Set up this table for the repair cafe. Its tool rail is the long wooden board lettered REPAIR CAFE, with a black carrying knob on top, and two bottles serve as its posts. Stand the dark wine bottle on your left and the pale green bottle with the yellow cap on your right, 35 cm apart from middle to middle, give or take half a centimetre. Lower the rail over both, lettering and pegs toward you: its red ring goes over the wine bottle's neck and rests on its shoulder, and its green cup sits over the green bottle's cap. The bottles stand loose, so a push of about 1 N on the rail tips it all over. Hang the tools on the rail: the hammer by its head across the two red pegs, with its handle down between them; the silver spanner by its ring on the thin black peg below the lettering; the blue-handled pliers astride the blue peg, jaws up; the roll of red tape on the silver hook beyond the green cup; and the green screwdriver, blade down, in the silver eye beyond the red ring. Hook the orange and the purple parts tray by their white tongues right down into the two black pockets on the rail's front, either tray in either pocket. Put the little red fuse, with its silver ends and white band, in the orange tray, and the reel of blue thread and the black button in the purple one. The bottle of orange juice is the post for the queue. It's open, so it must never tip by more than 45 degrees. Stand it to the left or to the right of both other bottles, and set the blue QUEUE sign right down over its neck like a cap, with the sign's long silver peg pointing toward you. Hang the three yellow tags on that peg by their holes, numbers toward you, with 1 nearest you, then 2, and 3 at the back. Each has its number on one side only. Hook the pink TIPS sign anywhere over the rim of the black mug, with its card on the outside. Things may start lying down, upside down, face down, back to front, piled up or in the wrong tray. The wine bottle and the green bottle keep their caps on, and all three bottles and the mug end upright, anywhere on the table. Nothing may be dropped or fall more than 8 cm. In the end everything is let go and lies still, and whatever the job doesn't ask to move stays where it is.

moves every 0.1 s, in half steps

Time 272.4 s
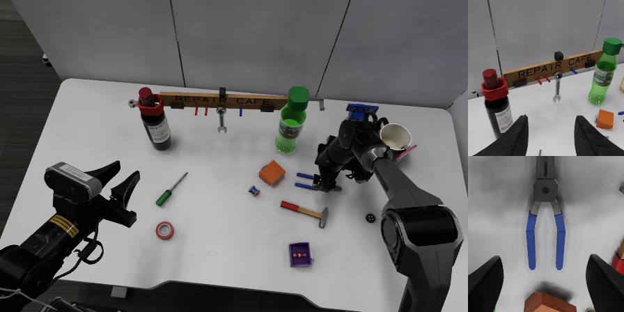C563 R559720348484599504476500403062 L458648319544534583588499453036

R488544501
R486554502
R488556503
R488544503
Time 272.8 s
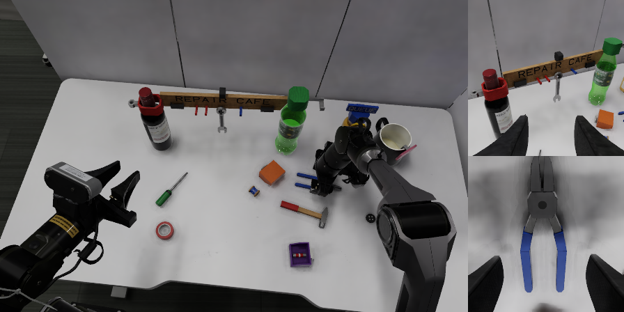C563 R559727347484599503475499403062 L458648319544534583588499453036

R486534504
R484526502
R484524502
R486518502
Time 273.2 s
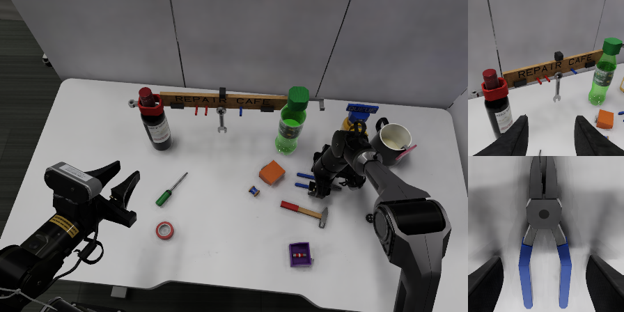C563 R558732348485599503475499403062 L458648319544534583588499453036

R488512499
R488508499
R488508499
R488508499500498502465
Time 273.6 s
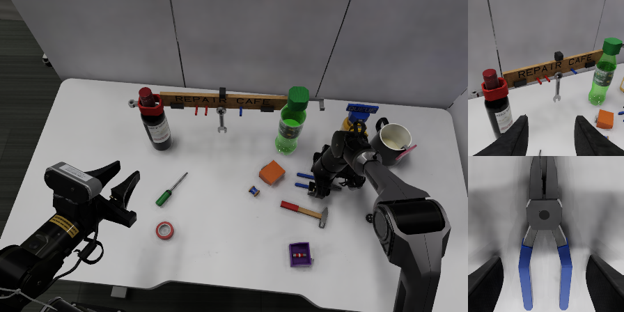C563 R558732348485599504475500403055 L458648319544534583588499453036

R488508499500498502465
R489506495498498502479
R493506493498498502490
R493506495498498502490
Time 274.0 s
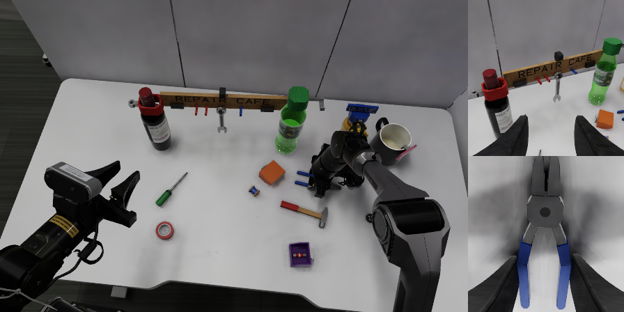C563 R558732349484599505476501403037 L458648319544534583588499453036

R495506495498500502490
R497484492
R497462492
R499442494
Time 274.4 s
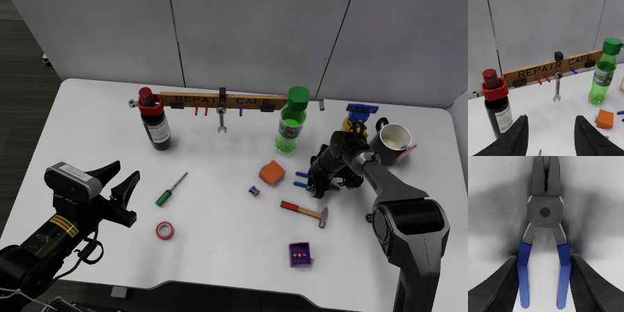C563 R557732348483599503476499403037 L458648319544534583588499453036

R502420498
R507428507
R508444513506502497490
R510462515508502497490
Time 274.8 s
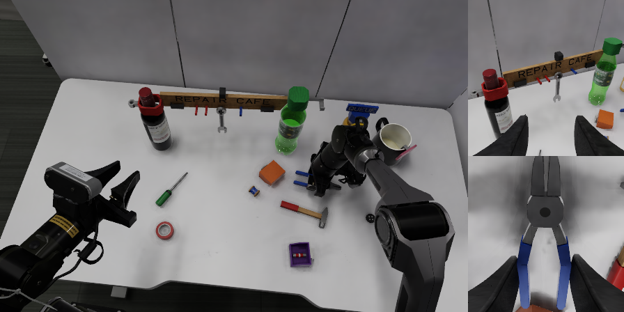C563 R556726346482598501476497403037 L458648319544534583588499453036

R510470513506502497490
R512470515508500497490
R512470515508500497490
R510474513506500497490
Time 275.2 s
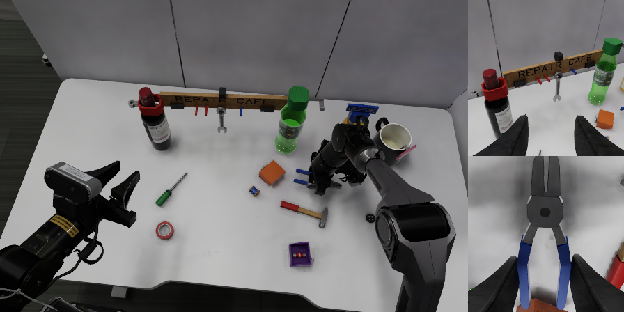C563 R556724347483599502476498403037 L458648319544534583588499453036

R507482509
R507492505
R504498502
hold
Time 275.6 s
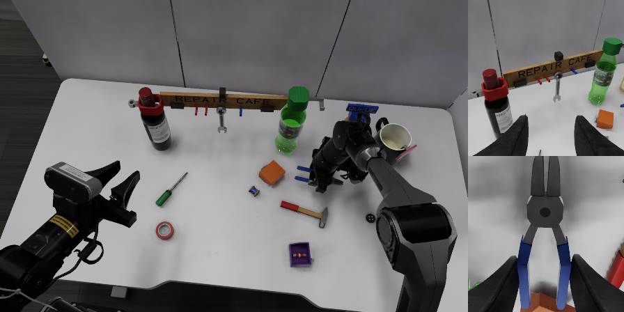C563 R556722348484599503477499403037 L458648319544534583588499453036

hold
R479500492508478501490
R456498483514458502490
R440496485523442503490
R429494493529436505490
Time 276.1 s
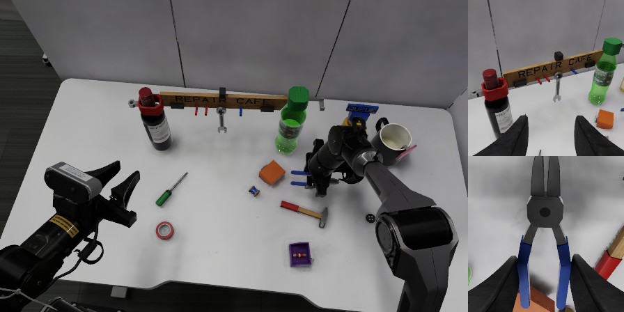C563 R551721345482598506498506400037 L458648319544534583588499453036

R426488505533438504490
R429482515535442504490
R424476519539440503490
R420470520543438503490
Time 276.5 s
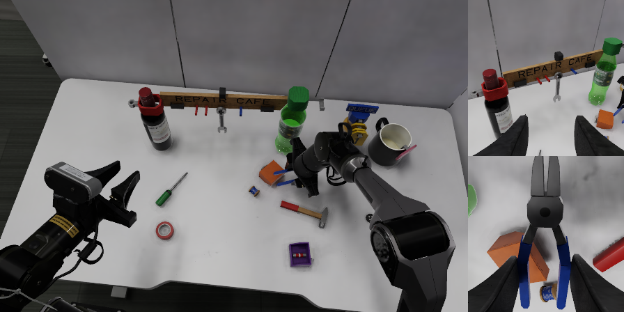C563 R542718347477596515527521406037 L458648319544534583588499453036

R413466517547436502490
R413462517548436500490
R412454519552438498490
R412448521556440497490
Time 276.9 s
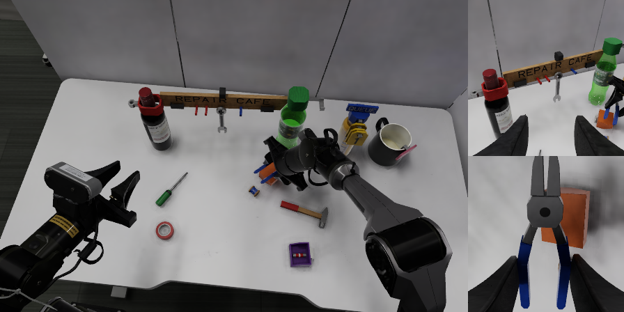C563 R527711350467590530561544434037 L458648319544534583588499453036

R409432531560448499490
R406416542565456502490
R407402546567464504490
R407390550571470505490
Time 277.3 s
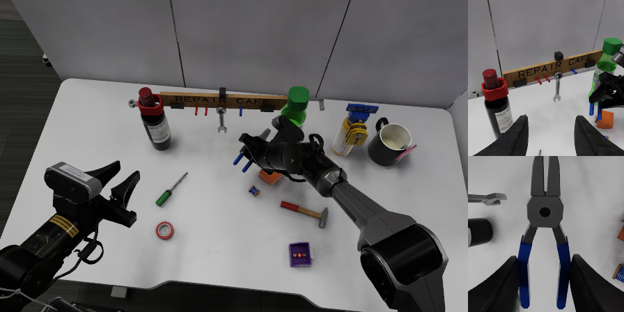C563 R512700355457577547573560469037 L458648319544534583588499453036

R407382550570480510490
R405382548568486514490
R403386546570496516490
R403394546572504513490
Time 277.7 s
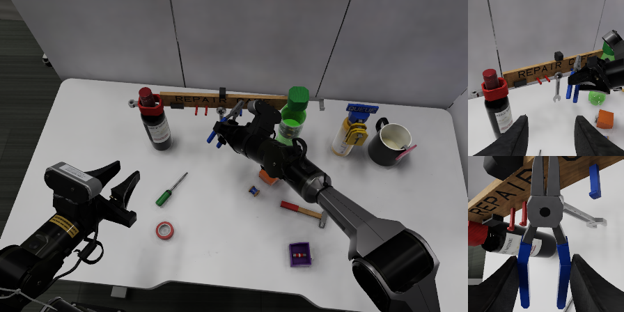C563 R496682363447552567570571500037 L458648319544534583588499453036

R426430539569514504490
R459468527550518494490
R479492525548528484490
R509514523545536468490
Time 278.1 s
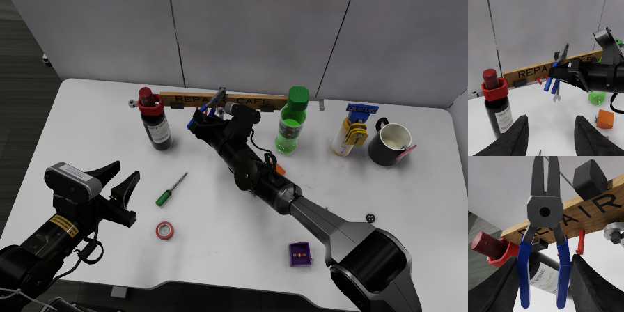C563 R487677367454531583573566516037 L458648319544534583588499453036

R531528522547544454490
R554542510537548443490
R569550502531552438490
R585556500520544431490
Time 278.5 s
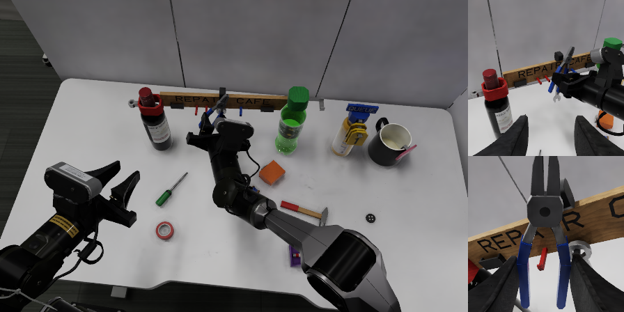C563 R494682368482522596592539509037 L458648319544534583588499453036

R595558501513536426490
R587550504508526431490
R577542505506518437490
R555528505503512457490
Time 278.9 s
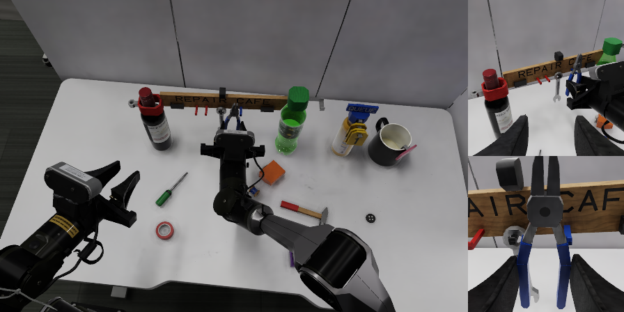C563 R505689368499521598600505500037 L458648319544534583588499453036

R537516504503508475490
R520508502503506488490
R514506500503506492490
R514504500503506492490
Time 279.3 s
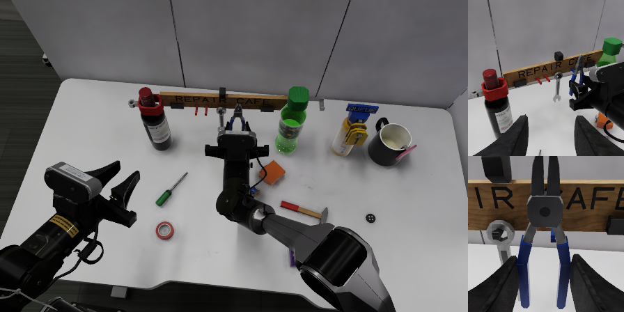C563 R507690369501520598600500499037 L458648319544534583588499453036

R512504501503504494490
R510504499502504496490
R506504499
R504504500
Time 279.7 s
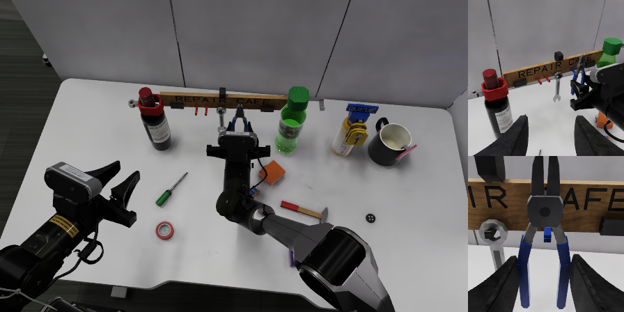C563 R508690369503519598600498497037 L458648319544534583588499453036

hold
hold
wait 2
R499500510
R499502522
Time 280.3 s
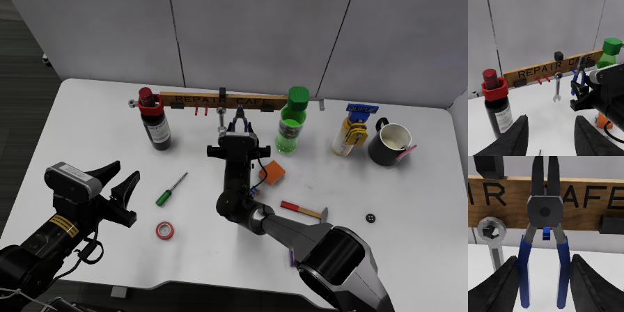C563 R508691369504519598600497497037 L458648319544534583588499453036

R500500530
R500498534
R498498534
R498498534
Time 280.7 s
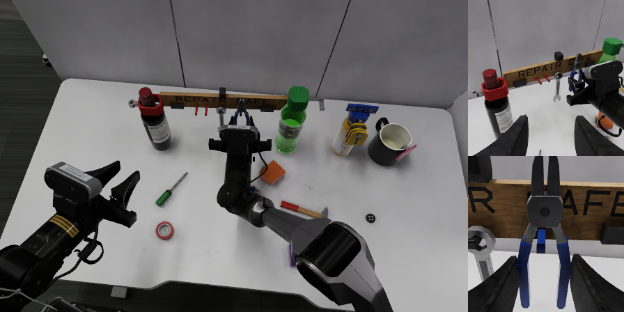C563 R509691374505519598600497495037 L458648319544534583588499453036

R495498525
R494498515
R493506507
R492514503
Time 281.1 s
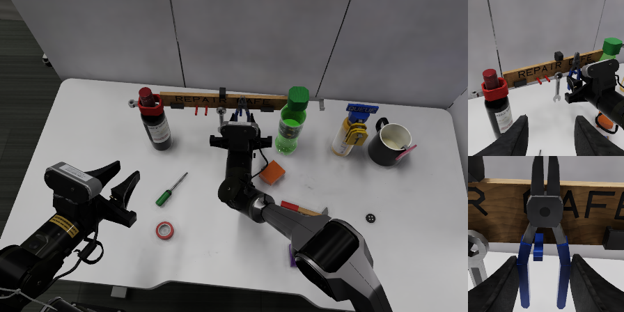C563 R510693376505519598600496495037 L458648319544534583588499453036

R492520503
R492522503
R494514503
R496504502
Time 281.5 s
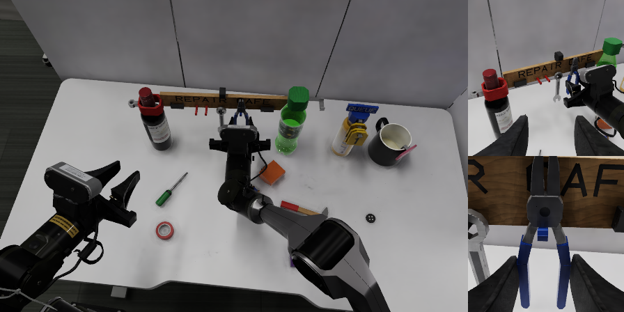C563 R509696376504520598600497496037 L458648319544534583588499453036

R496498502502498502516
R496498502502498502516
R498498502500498500510
hold
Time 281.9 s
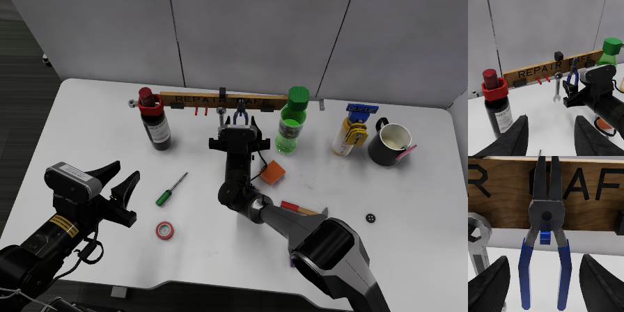C563 R509696376504519598600497497052 L458648319544534583588499453036

hold
hold
R496498480
R494496466
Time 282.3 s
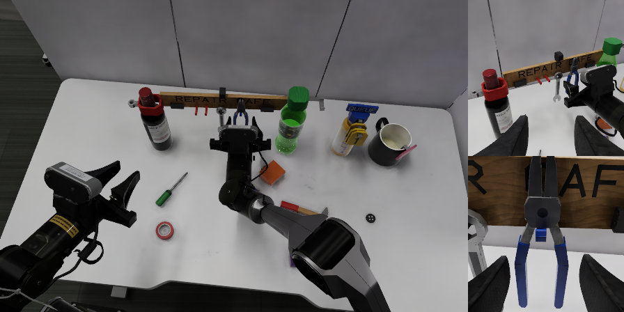C563 R510697376504520598600496497052 L458648319544534583588499453036

R493492463
R491484463
R494482466
R497484472
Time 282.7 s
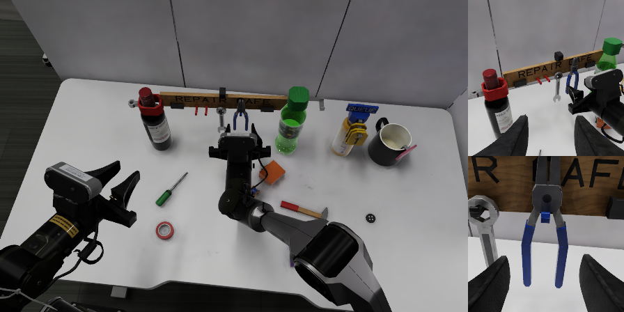C563 R509696371503520598600495498052 L458648319544534583588499453036

R499486476
R499486476
R499486476
R499486476
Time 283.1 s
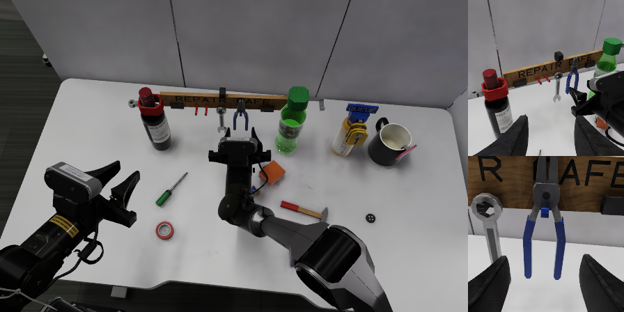C563 R509695367503520598600495498052 L458648319544534583588499453036

R498488480
R498490486
R499490492
R499490494
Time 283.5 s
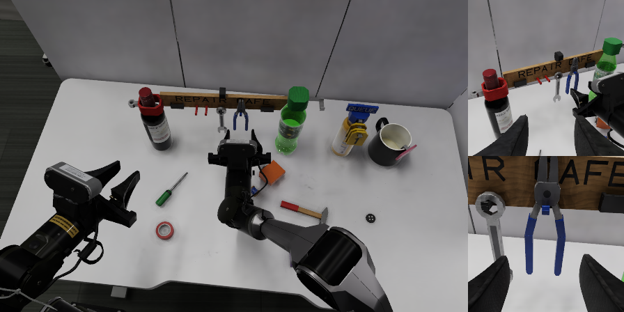C563 R508695366503520598600496498052 L458648319544534583588499453036

R499490494
R499490494
R499492494
R500496496
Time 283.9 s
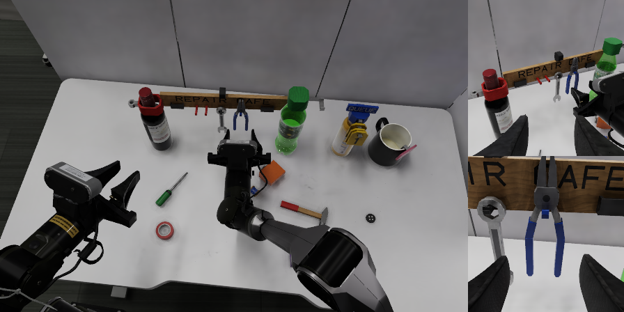C563 R508694366504519598600496497052 L458648319544534583588499453036

hold
hold
hold
R505492493494496521500
R508484485487492540500
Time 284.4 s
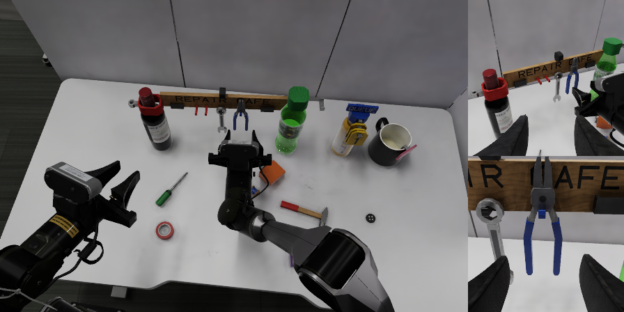C563 R509693364503521598600502497052 L458648319544534583588499453036

R511490491477488559485
R510500503472486568485
R517516510466490571492
R519524510460492571500
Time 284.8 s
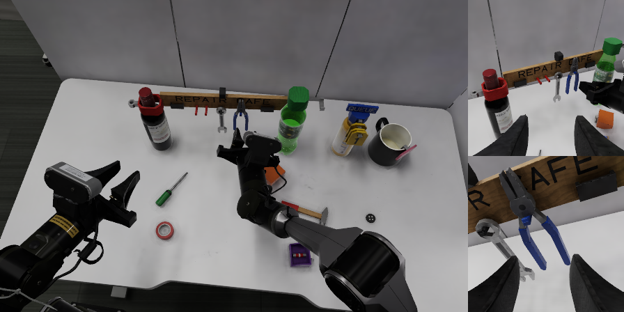C563 R512692364489533594591540497037 L458648319544534583588499453036

R524530501456496570500
R528530495452498566500
R535534486449504563500
R540536481445508561500
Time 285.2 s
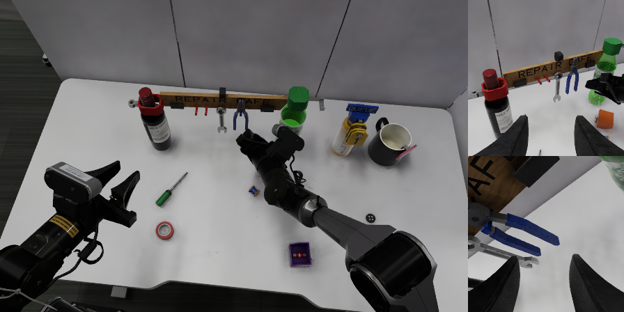C563 R517696363475549584569570480037 L458648319544534583588499453036

R545540472442512555500
R550544464438516552500
R557544455437520548500
R560544448435526544500
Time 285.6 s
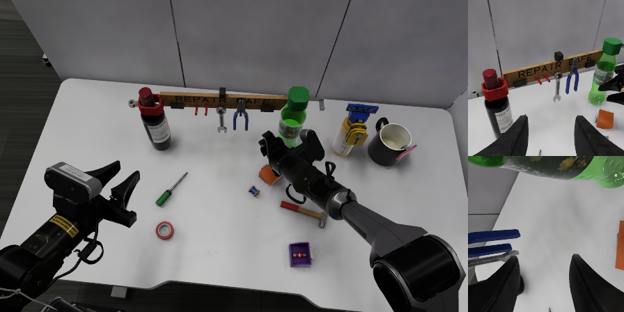C563 R526701357467565569542575449037 L458648319544534583588499453036

R565544440432532540500
R570544433430536537500
R576546426429538529500
R575544422428540525500
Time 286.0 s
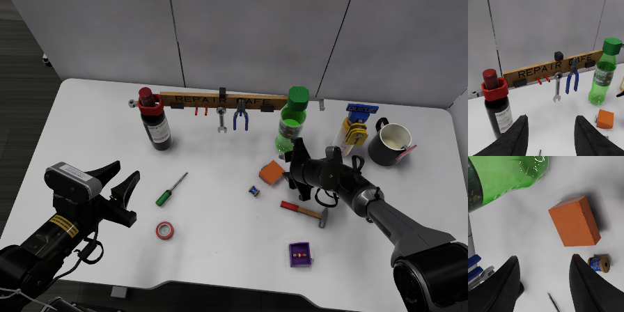C563 R537707348465579550512556418037 L458648319544534583588499453036

R576544416430542521500
R576542412429544517500
R574542410431546514500
R572544409431548510500
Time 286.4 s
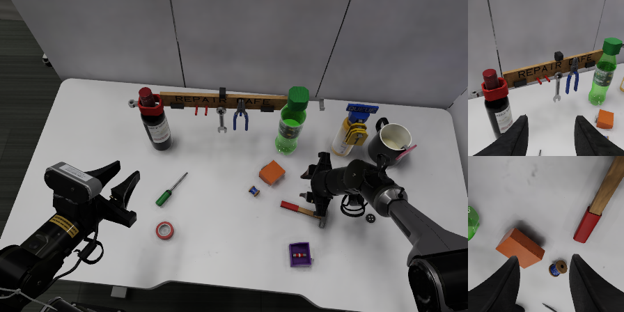C563 R549712335467590528483523404037 L458648319544534583588499453036

R551550423444540507500
R535554437454532504500
R517540460472518501500
R509528473482506500500
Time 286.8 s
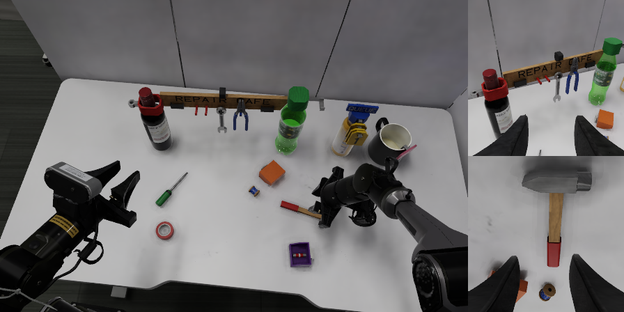C563 R554717328468593516466505406037 L458648319544534583588499453036

R506518483488500499500
R506514485490500499500
R506514485490498499500
R504512485490498501500
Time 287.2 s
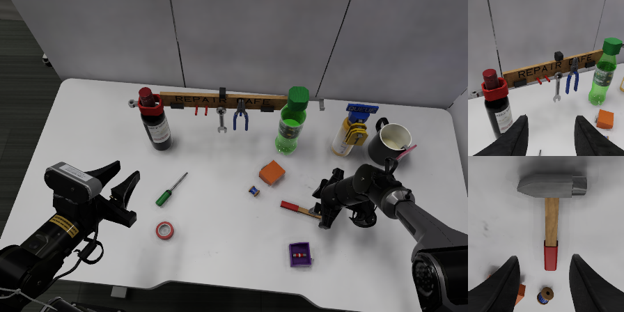C563 R554718327469594514466503406037 L458648319544534583588499453036

R505510489492498501500
R501504494
hold
hold
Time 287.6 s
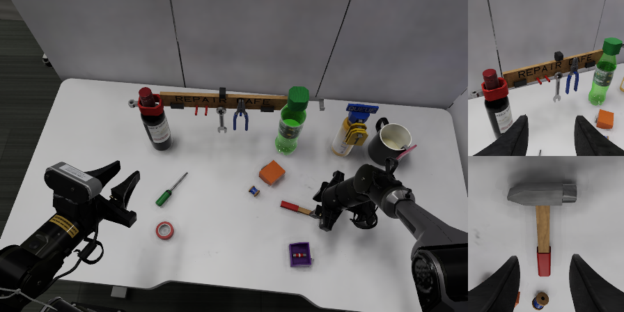C563 R555719325468594511466500406037 L458648319544534583588499453036

hold
hold
R493518505
R485538508
R481550510
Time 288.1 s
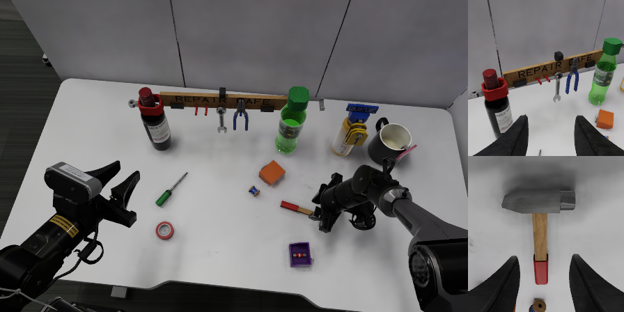C563 R554723325469594509467498406037 L458648319544534583588499453036

R480552515
R479544511
R483534508
R487528506
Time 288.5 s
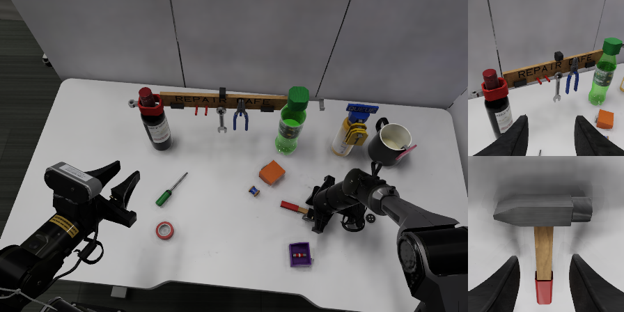C563 R552730327468594510467499406037 L458648319544534583588499453036

R488524503
R490516503
R492508501
R494504501
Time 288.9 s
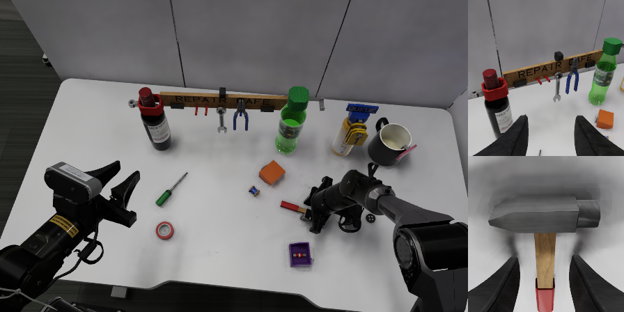C563 R551732327468594510467499406037 L458648319544534583588499453036

R494504501
R496504498502500500464
R496504498502500500464
R496504497502500500480
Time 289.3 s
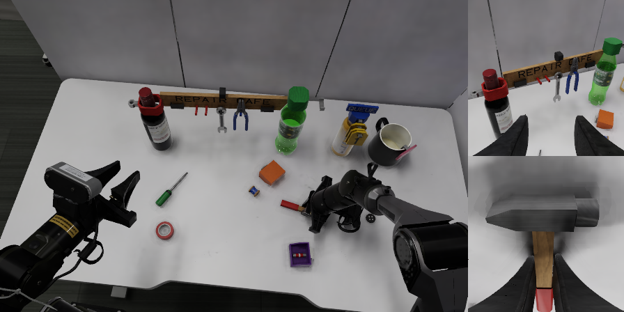C563 R551732328468594512467500406012 L458648319544534583588499453036

R498504496500500500489
R498504496500500500490
R498504496498500500490
R498482496
R500460496
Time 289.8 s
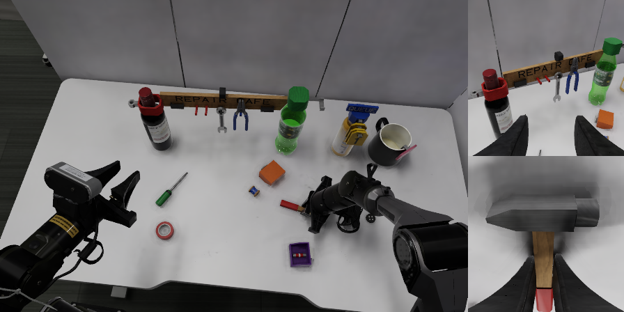C563 R551731328468594512466500406012 L458648319544534583588499453036

R500438496
R502420500
R503434508
R503456512
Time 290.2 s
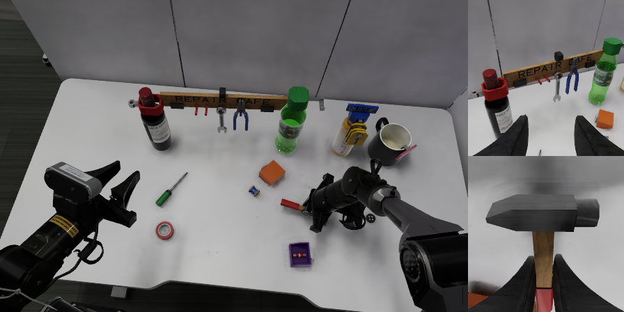C563 R550724326468594510466498406012 L458648319544534583588499453036

R503472512
R503476512
R503476512
R504478514
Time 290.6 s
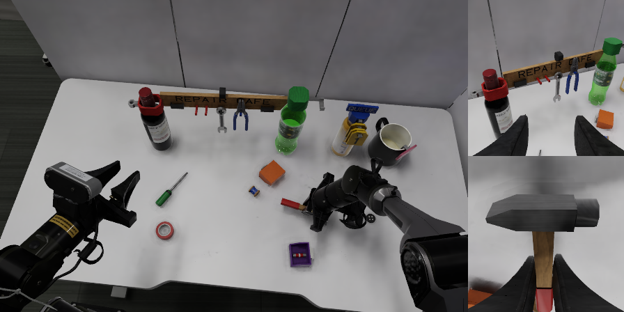C563 R550723326468594510467499406012 L458648319544534583588499453036

R503482512
R505488507
R504494503
hold
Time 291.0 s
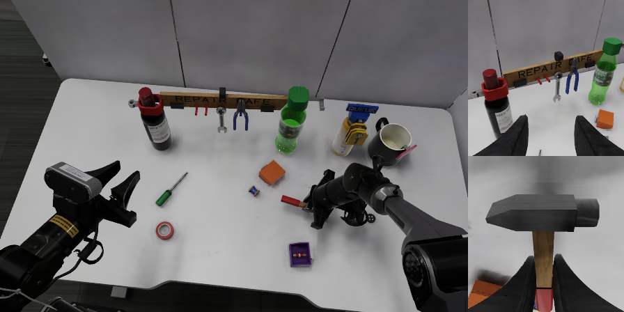C563 R550721327468594511467500406012 L458648319544534583588499453036

hold
hold
R497466504505490491490
R493432507510480485490
R488422518520464469490
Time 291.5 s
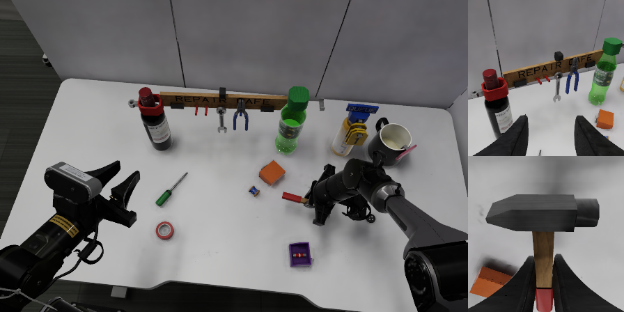C563 R550715329473595513474505404012 L458648319544534583588499453036

R483430524525452459490
R478450533528446450490
R477460541530444448490
R470464550532444448490
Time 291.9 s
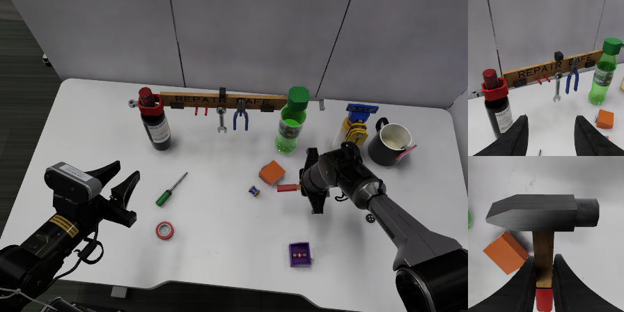C563 R547706334490597522503522403012 L458648319544534583588499453036

R463470557534444448490
R451474560534446448490
R443476563534446448490
R431474563536446447490
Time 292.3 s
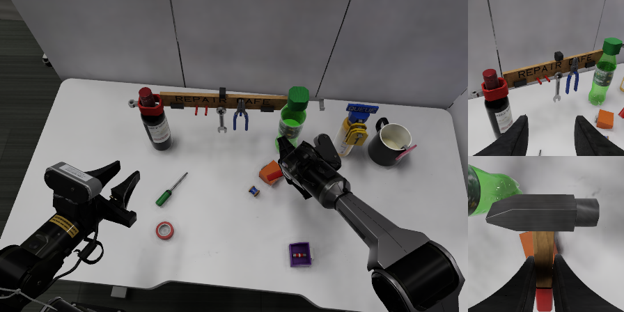C563 R538699345509590543545535418012 L458648319544534583588499453036

R423474564538446447490
R409474561540446447490
R398474559540446447490
R383476552540446447490
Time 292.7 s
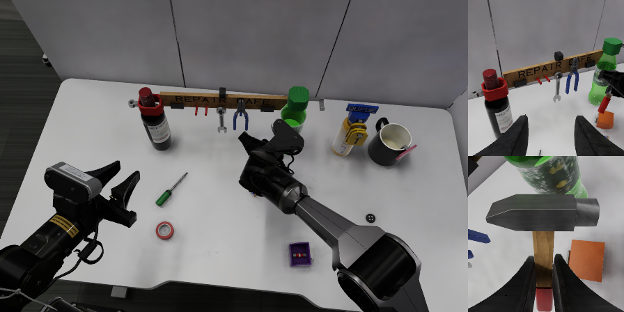C563 R523695355516574565576533444012 L458648319544534583588499453036

R375478547542446447490
R366484540542446447490
R361488535542448447490
R365496532540452451490
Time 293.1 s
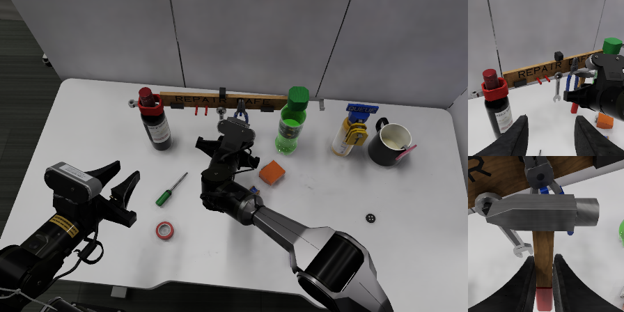C563 R501693363511553584595518476012 L458648319544534583588499453036

R373502530539456453490
R408506537530468462490
R437508544521478471490
R465504530512488482490
